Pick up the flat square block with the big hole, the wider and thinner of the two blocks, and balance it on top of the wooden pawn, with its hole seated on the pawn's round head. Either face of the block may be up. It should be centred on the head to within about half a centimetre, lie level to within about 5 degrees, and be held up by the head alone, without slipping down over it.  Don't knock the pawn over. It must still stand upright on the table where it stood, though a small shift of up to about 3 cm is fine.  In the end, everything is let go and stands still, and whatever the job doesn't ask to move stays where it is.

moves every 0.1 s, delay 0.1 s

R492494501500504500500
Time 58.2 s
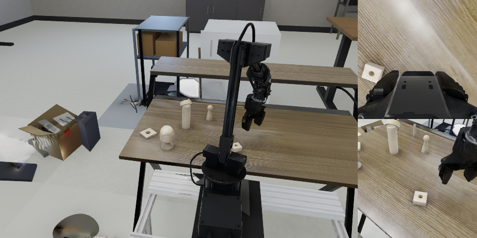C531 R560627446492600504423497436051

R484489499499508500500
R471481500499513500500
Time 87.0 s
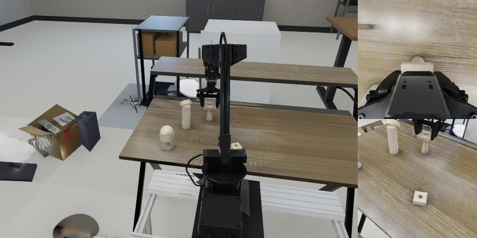C531 R529624478501600503400501507043

R501503498
R500500500
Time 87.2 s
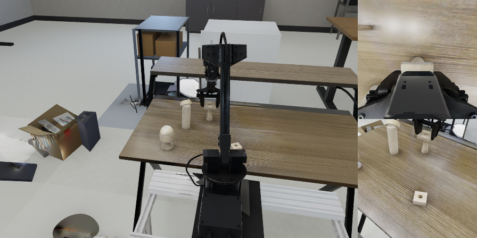C531 R529624478501600503400500507043

R500500500500500500490
hold
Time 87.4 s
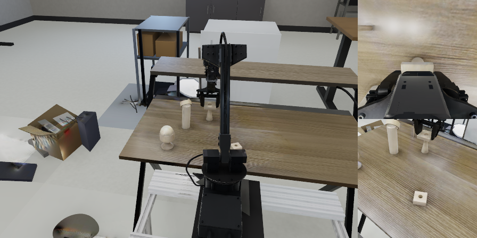C531 R529624479501600504400500507043

hold
R500500500500500500514
R500501499499500500509
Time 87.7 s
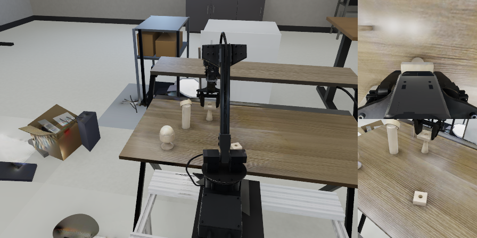C531 R529624479501600504400500507043

R500500499500500500507
hold
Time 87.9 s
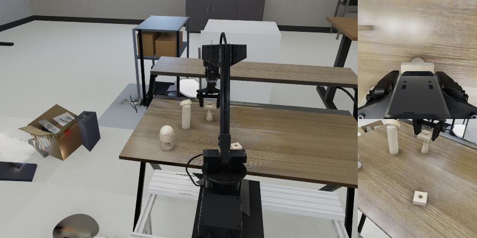C531 R529625478501600503400501507050

hold
R500498500
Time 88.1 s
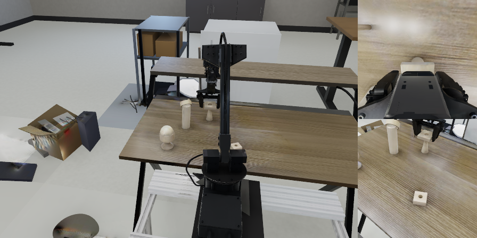C531 R529625478501600503400501507050

R500494501
R500491501502500500500
R500486502504500500500
R500484502505500500500
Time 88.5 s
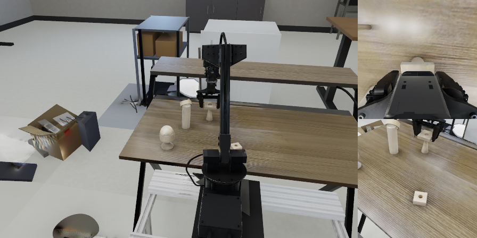C531 R529625478501600503400500507050

R500475501504500500500
R501469501
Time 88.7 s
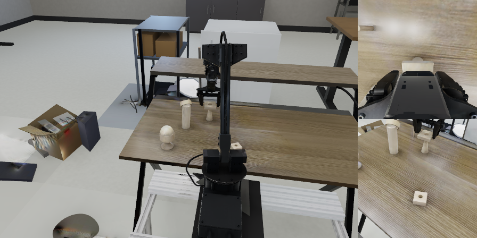C531 R529621479501600507400500507050

R501468501
R501467502
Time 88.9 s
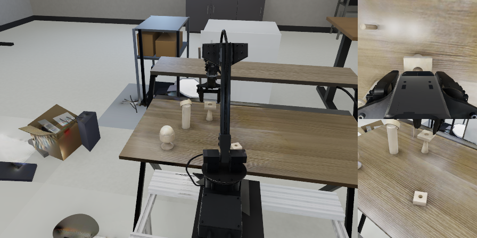C531 R528618478501600505400500507050

R501478501
R501489500
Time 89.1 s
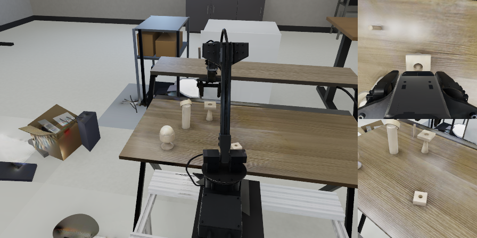C531 R528613478500600506400500507050

R501495499
R501495499
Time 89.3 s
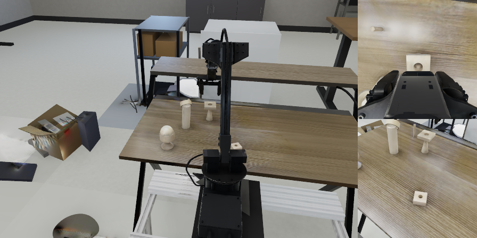C531 R528612479500600507400500507050

R501495499
R501495499
R501495500
R501495499
R501495499
R501495499
R501495499
R501495499
R501495499
R501495499
R501495499
R501495499
R501495499
R501495499
R501497500
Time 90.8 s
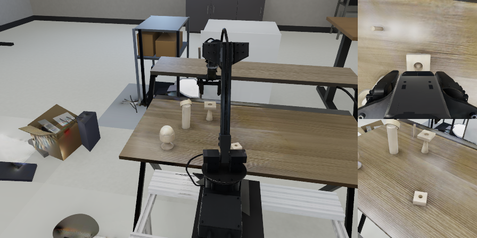C531 R528611478500600507400500507050

R501498500
hold
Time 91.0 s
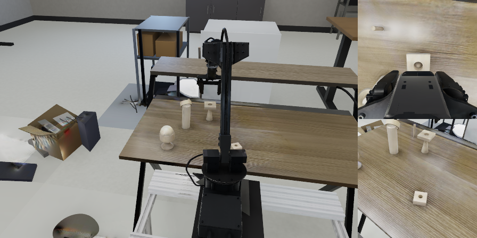C531 R528611478500600507400500507050

hold
hold
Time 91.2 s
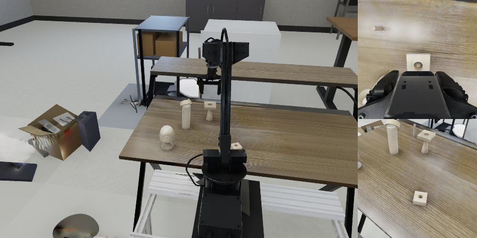C531 R528611478500600507400500507050

hold
hold
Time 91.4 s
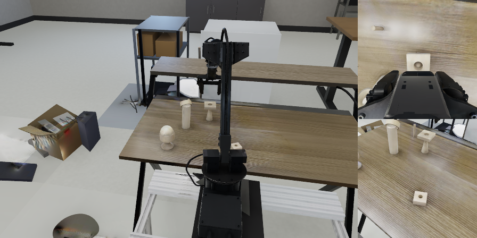C531 R528611478500600507400500507050

hold
hold
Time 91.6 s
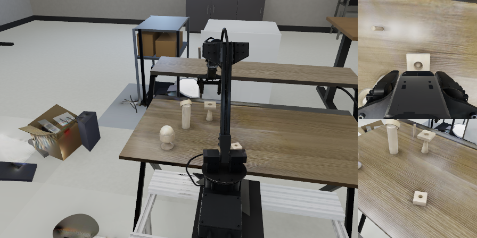C531 R528611478500600507400500507050

hold
hold
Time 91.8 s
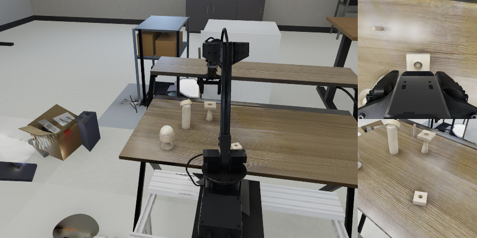C531 R528611478500600507400500507050

hold
hold
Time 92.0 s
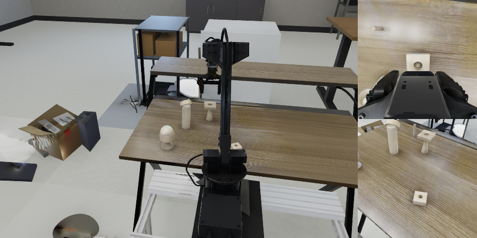C531 R528611478500600507400500507050

done
